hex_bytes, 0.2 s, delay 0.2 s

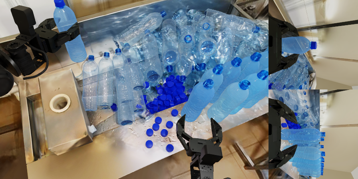R 243 654 285, 15 9 98, 99 1 -15, 95. L -245 471 580, 33 21 92, 94 -1 -33, 72. Camera 797, 0 86 51, 100 0 0

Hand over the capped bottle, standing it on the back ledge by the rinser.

7FD7F980280080080000A7BF79483980F8057E6A9F
